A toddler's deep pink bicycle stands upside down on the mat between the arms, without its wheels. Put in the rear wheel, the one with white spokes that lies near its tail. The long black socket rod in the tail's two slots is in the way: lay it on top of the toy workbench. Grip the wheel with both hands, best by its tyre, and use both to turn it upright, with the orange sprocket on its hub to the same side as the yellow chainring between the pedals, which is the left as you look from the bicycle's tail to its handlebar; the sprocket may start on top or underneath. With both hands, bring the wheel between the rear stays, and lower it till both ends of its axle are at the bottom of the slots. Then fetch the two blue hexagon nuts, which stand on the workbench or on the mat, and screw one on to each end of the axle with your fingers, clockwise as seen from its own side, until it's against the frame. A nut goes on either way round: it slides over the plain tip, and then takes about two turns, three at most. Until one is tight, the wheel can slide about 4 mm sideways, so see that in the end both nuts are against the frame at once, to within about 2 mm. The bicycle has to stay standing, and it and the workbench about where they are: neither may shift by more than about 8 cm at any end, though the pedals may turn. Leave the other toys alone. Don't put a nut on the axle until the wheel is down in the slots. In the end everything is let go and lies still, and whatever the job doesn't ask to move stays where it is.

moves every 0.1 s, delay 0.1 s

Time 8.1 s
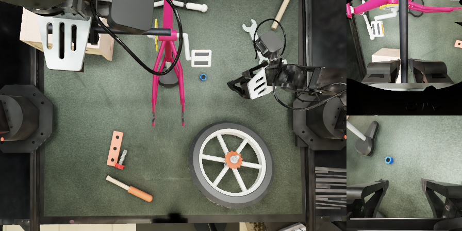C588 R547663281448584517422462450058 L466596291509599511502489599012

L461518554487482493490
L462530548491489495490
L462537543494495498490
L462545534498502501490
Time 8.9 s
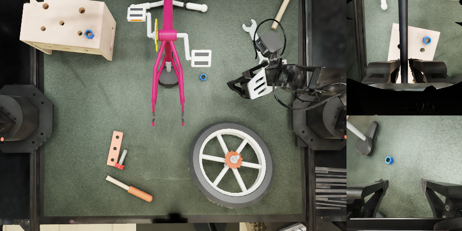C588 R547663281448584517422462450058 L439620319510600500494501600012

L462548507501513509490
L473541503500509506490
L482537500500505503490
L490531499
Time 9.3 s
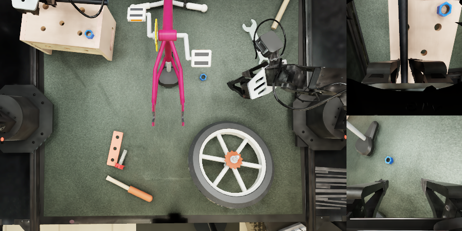C588 R547663281448584517422462450058 L429636322501600501509499600012

L494527498
L495518498
L495512498
L495508498
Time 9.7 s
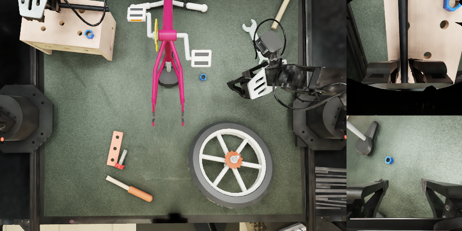C588 R547663281448584517422462450058 L428642322502600502510497599012

L495508498497499501490
L495508498
L495507498
L496505498
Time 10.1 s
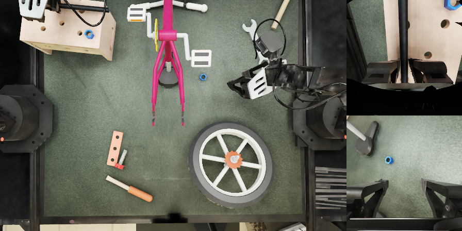C588 R547663281448584517422462450058 L427642322501600501510498599012

L498503498
L500502499
L500501499
L499501499
L499502499
L499502499
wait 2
L499502499
L499502499
L500501499
L500502499500500501519
L499501499500500501519
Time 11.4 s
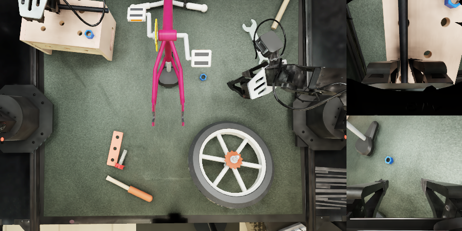C588 R547663281448584517422462450058 L427643322501600500510499600014

L499502499500500501514
L500502500
hold
L500502501
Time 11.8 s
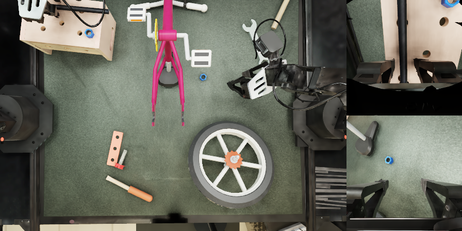C588 R547663281448584517422462450058 L427643321501600500510500600028

hold
R500486499 L502485498500501500500
R500472498500499499500 L505469495499502499500
R500468477505485492500 L519462476498510496500
R500473455510471485500 L532460457498519493500
R504478446516465481500 L540466441497526493529
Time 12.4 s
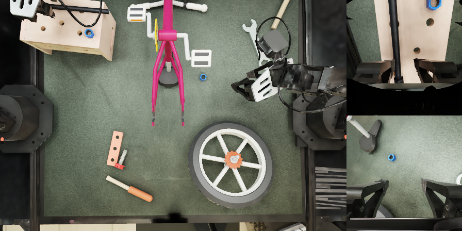C588 R549656276453587515424469442058 L429636316502600496516504599029

R509479449520465480500 L540469435496529493529
R510477458524470485500 L535473433495532495516
R508476465525473489500 L531475432495534496500
R505475469525478496500 L531476431497539500500
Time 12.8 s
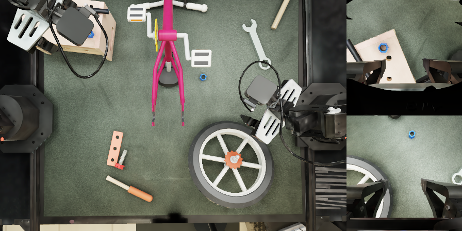C588 R553650259467592520451502413058 L441627295505599488550508586057

R502475470525481501500 L533477431499542502500
R498476466523483508500 L537480433501543505500
R495477462521484513500 L541484436503541506500
R494479455517484519500 L547489440503534505500
